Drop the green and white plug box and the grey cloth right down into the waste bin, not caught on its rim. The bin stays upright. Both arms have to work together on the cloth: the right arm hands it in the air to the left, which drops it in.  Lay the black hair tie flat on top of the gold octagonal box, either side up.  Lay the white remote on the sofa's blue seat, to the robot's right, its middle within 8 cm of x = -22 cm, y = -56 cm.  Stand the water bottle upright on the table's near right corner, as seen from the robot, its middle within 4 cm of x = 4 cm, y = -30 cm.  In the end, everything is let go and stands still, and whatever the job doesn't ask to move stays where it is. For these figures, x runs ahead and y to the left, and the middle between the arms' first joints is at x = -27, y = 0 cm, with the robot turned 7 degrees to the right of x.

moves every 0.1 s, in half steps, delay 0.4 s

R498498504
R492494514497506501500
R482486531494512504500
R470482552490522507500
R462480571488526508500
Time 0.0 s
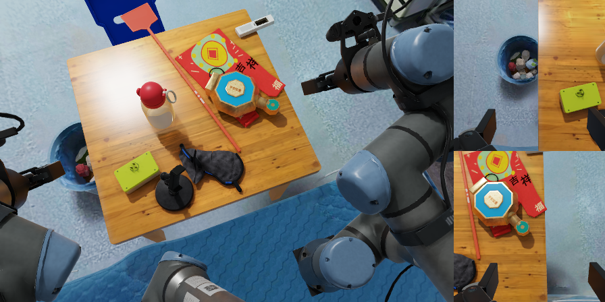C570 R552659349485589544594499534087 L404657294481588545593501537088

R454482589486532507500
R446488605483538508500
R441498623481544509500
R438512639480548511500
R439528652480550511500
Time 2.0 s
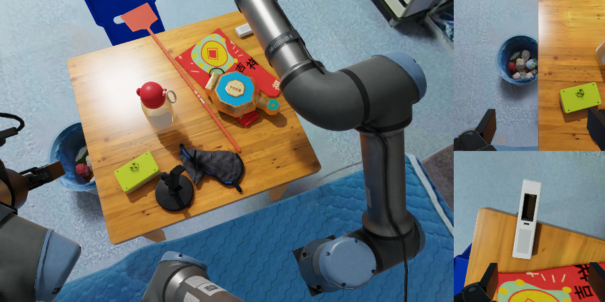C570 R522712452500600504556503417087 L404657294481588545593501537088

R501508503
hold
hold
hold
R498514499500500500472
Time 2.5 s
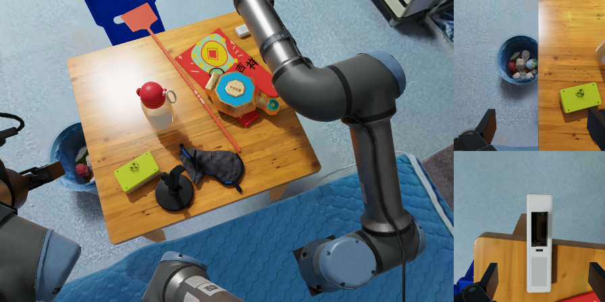C570 R524726459500600500544500410087 L404657294481588545593501537088

R496524498500500500472
R495534498500500500474
R493534497500500500491
R493536497
R495536498
R496526500
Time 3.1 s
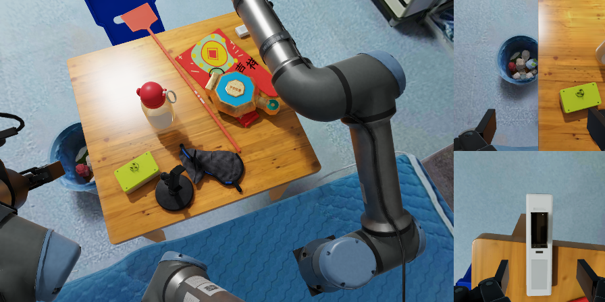C570 R524728459500600500544500410064 L404657294481588545593501537088

R498526499
R498526499
R498530499
R498528499
R498522499
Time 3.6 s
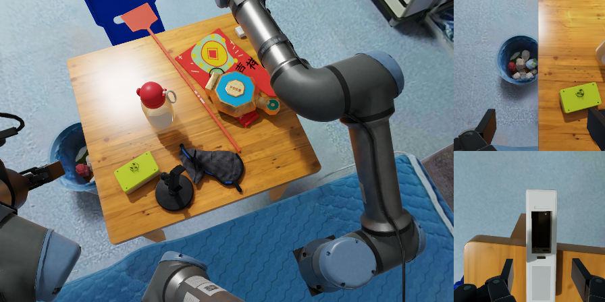C570 R523735459500600500544500410059 L404657294481588545593501537088

R500516500
R500512500
R500510500
R501508498
R500506500500500500460
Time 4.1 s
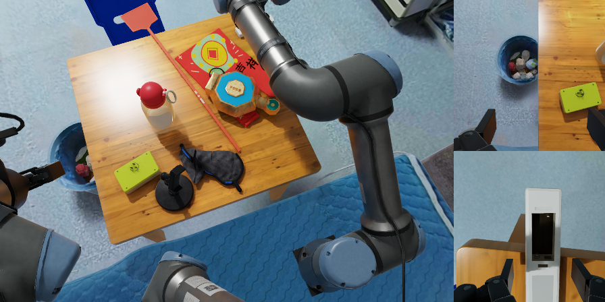C570 R523740459500600500544500410059 L404657294481588545593501537088

R500504500500500500460
R500502500500500500460
R500502500500500500460
R500502500500500500464
R500502500500500500464
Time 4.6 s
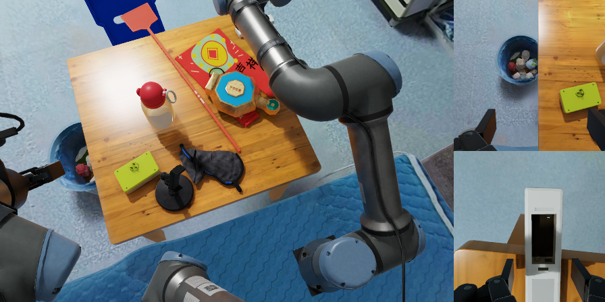C570 R523741459500600500544500410041 L404657294481588545593501537088

R500502500500500500464
hold
hold
hold
hold
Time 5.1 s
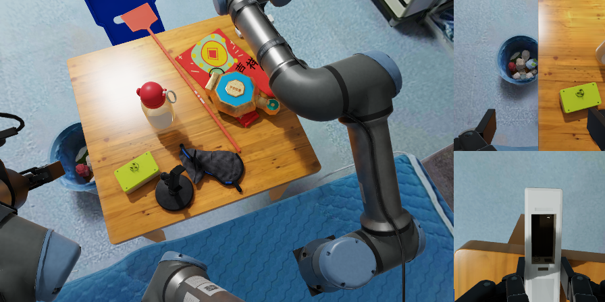C570 R522741459500600500544500410035 L404657294481588545593501537088

R501490498
R501478498
R501466498
R499460502
R499460502
R499472502
R499484502
R500494500
R500494500
hold
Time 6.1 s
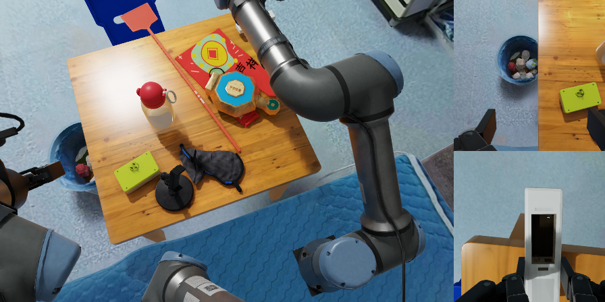C570 R523735458500600500544500410035 L404657294481588545593501537088

hold
hold
hold
hold
R504500500
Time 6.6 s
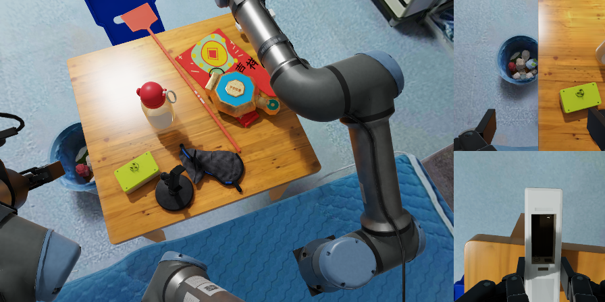C570 R523734459500600500544500410035 L404657294481588545593501537088

R521498496500504500490
R548494491500506500490
R578490482500510500490
R604488474500512500490
R626486464500514500490
R643486450500518500490
R656486434500520500490
R669488416500522500490
R677490397500522500490
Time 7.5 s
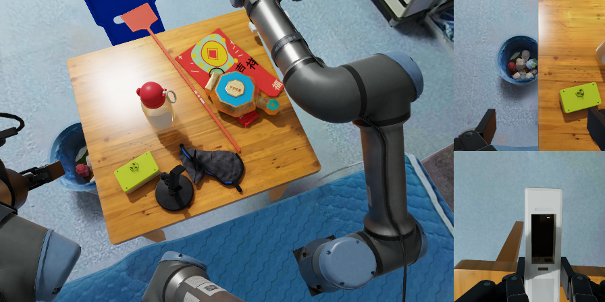C570 R540732454500600500537500407035 L404657294481588545593501537088

R678496376500524500490
R677500358500526500490
R668506339500526500490
R661512322500528500490
R646520307500528500490
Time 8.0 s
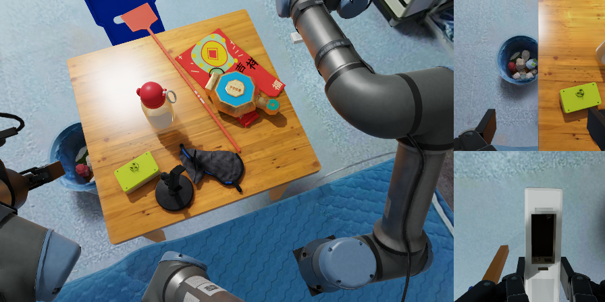C570 R578730434500600500521500402035 L404657294481588545593501537088

R632526298500528500490
R613532290500526500490
R595536286500526500490
R576540286500524500490
R557544293500524500490
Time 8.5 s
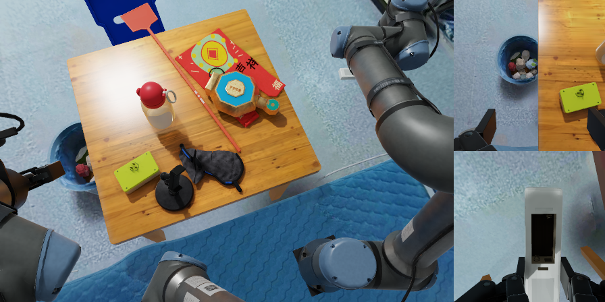C570 R613733393500600500500500400035 L404657294481588545593501537088

R541546301500522500490
R526548314500522500490
R514546331500520500490
R504544353500518500490
R499538375498514499490
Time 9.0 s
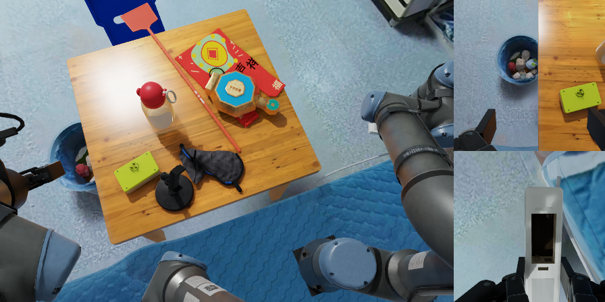C570 R630742346500600500481500402035 L404657294481588545593501537088

R494532401498512499490
R495524428500508500490
R495516456
R498506479
R500502496
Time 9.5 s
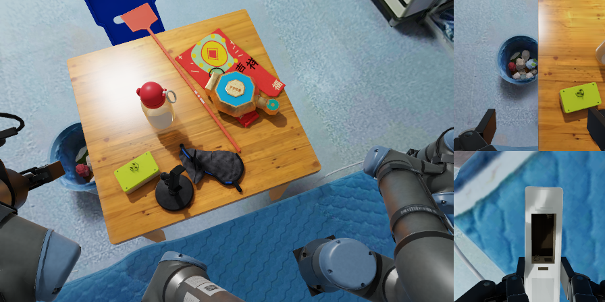C570 R631751313500600500468500405035 L404657294481588545593501537088

hold
hold
hold
hold
R500512500
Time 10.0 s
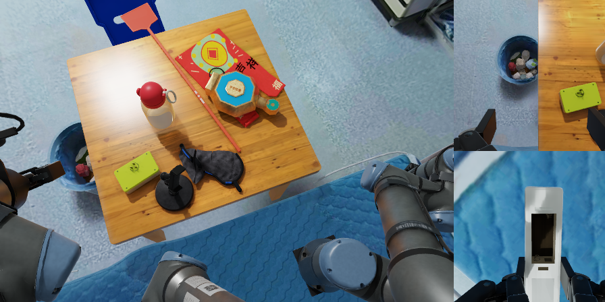C570 R631753308500600500466500406035 L404657294481588545593501537088

R500522500
R500530500
R500528500
R499520497
R499514497
R499508497
R500506500498500499520
R500504500498500499520
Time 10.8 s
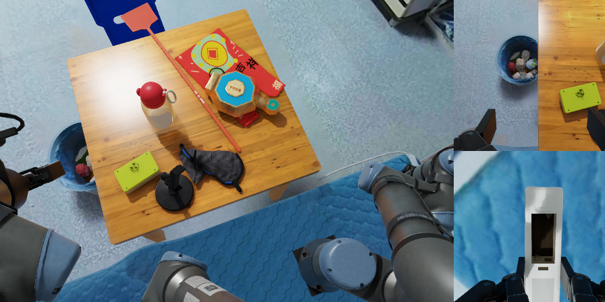C570 R631758308500600500466500406035 L404657294481588545593501537088

R500502500500500500520
R500500500500500500514
hold
hold
hold
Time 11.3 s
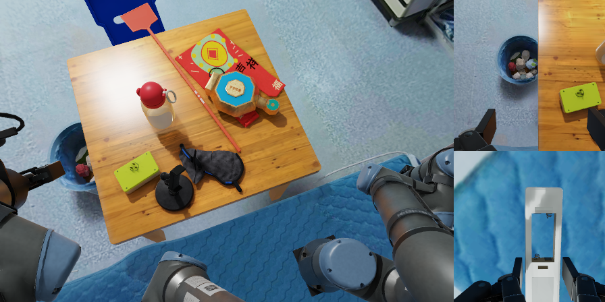C570 R631760308500600500466500406048 L404657294481588545593501537088

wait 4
R500488500
R500476500
R500466500500500500531
R500466500500500500531
R500466500500500500530
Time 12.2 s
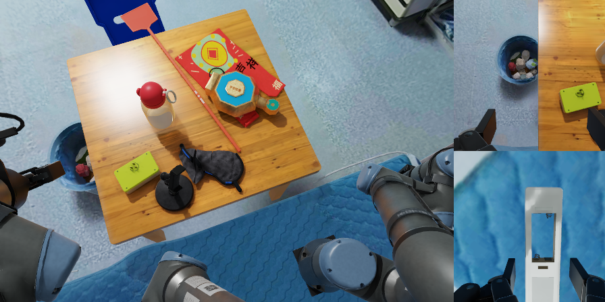C570 R631759308500600500466500406056 L404657294481588545593501537088

R500470500500500500516
R500482500
R500494500
hold
hold
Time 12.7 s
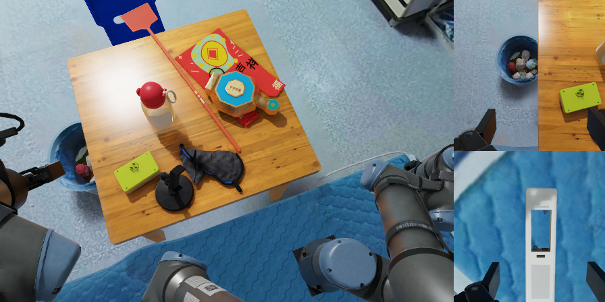C570 R631752308500600500466500406087 L404657294481588545593501537088

L500510504497506501500
L502536521490520502500
L505576542480544504500
L515618564471566507500
L532650576464584508500
L555674584458596510500
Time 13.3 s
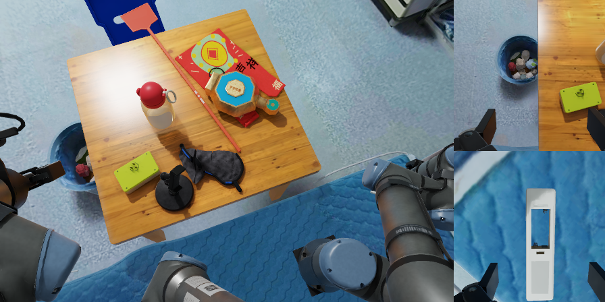C570 R631751308500600500466500406087 L404658295482588544594503533088

L576688580458602510500
L594690568460604511500
L602680552463600510500
L599656533468590508500
L583624520475570506500
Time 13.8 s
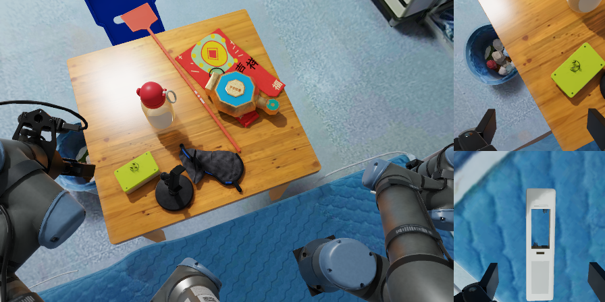C570 R631751308500600500466500406087 L410687310497596527597510476088

L556578507485544504500
L525536502493520501500
L504510500
hold
hold
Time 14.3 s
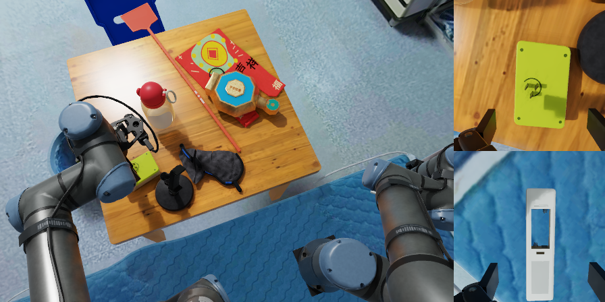C570 R631751308500600500466500406087 L431722319500600502558501419088

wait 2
L500512500
L497524501500498500500
L496534500500496500500
L496526500
L498526499
L500528500
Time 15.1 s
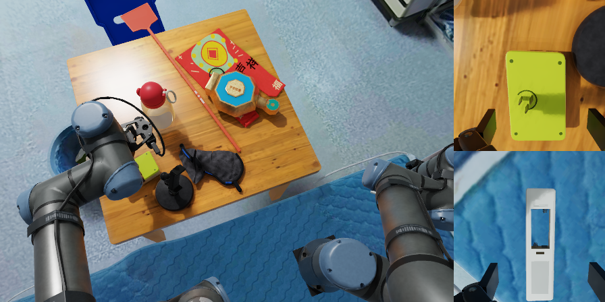C570 R631751308500600500466500406087 L432726319500600500554500416088

L501536498
L501536498
L501534498
L500532500
L500530500
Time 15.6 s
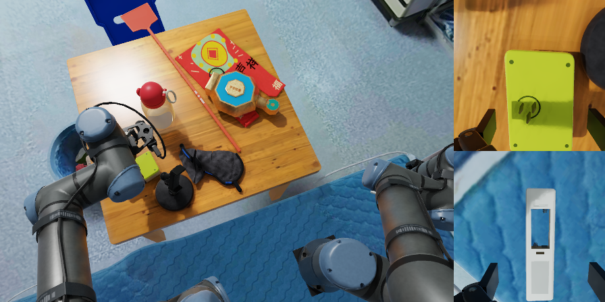C570 R631751308500600500466500406087 L432732320500600500555500417088

L501524498
L501516498
L501512498
L501508498
L501506498
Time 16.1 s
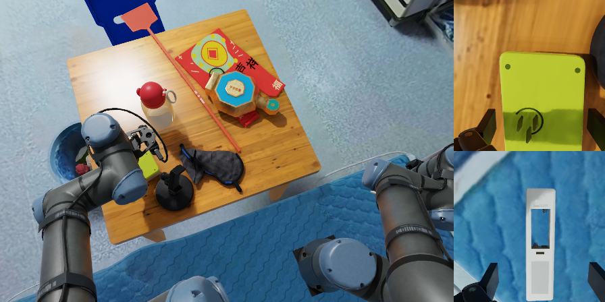C570 R631751308500600500466500406087 L432739320500600500555500417088

L501502498500500500460
L500502500500500500460
L501502498500500500460
L501496498500500500460
L500496500500500500460
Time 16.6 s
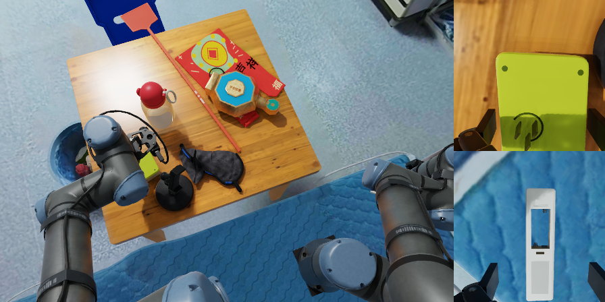C570 R631751308500600500466500406087 L432741320500600500555500417087

L500496500500500500460
hold
hold
hold
hold
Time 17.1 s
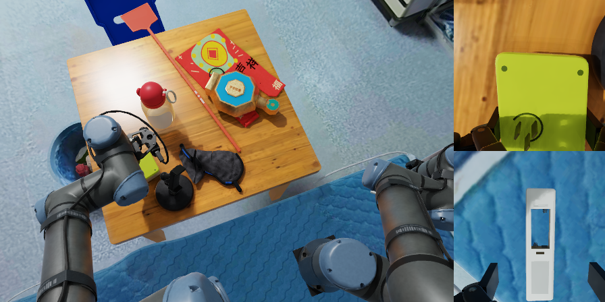C570 R631751308500600500466500406087 L432741319500600500555499417075

L501488498
L501476498
L500466500
L499464502
L499464502
L500468500
L500480500
L500492500
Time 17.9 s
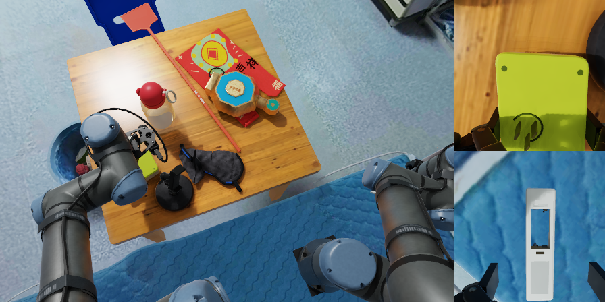C570 R631751308500600500466500406087 L432737319500600500555500417075

hold
hold
L484496512500498500490
L438492540500492500490
L373488573500484500490
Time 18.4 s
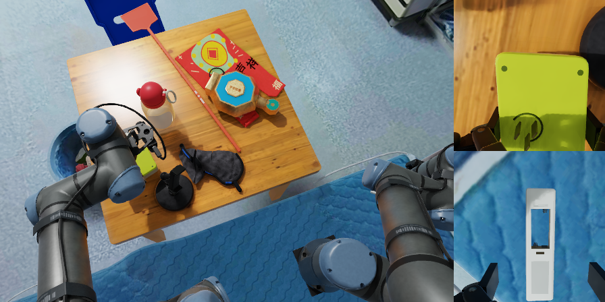C570 R631751308500600500466500406087 L432732319500600500555500417075

L311492595500476500490
L267500595500474500490
L248512583500472500490
L255522557500476500490
L294528535498478499490
L365522514498486499490
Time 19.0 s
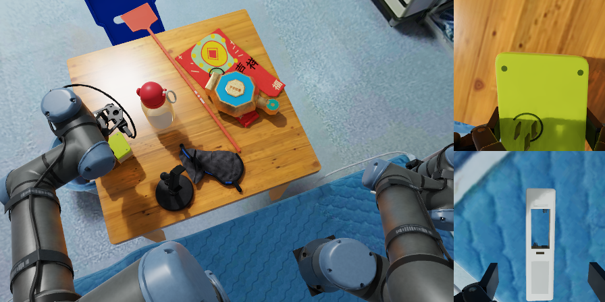C570 R631751308500600500466500406087 L407730332500600500564500423075

L438512505498494499490
L487506499
hold
hold
hold
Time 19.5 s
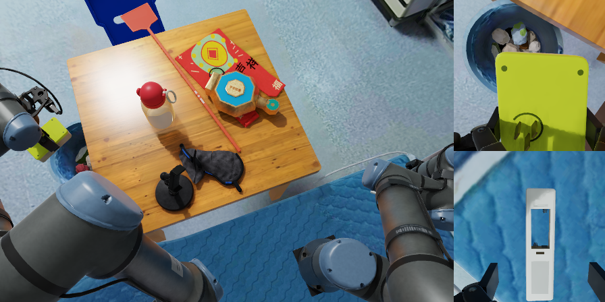C570 R631751308500600500466500406087 L363734343500600500575500434075

L492540523500490500490
L482626569500472500490
L481708607500456500490
L492702597500460500490
L500612550500478500490
L501532513500494500490
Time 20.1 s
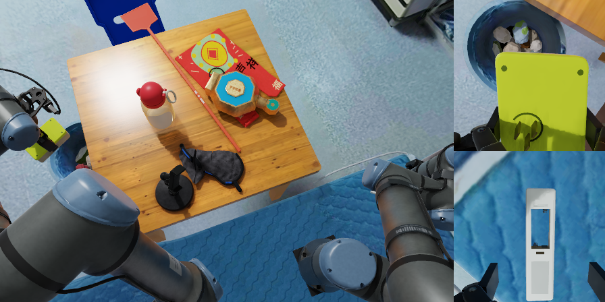C570 R631751308500600500466500406087 L360741347500600500579500439075

hold
hold
hold
hold
L500500500500500500514
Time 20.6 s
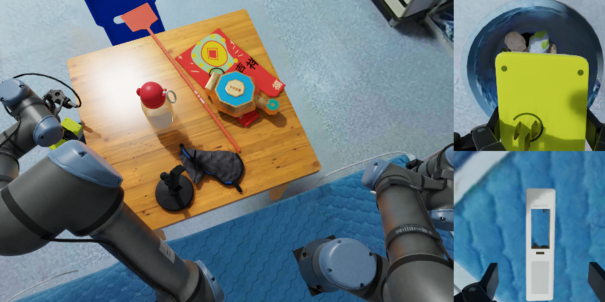C570 R631751308500600500466500406087 L359767359500600500589500454075

L500500500500500500514
L500500500500500500514
L500500500500500500509
hold
hold
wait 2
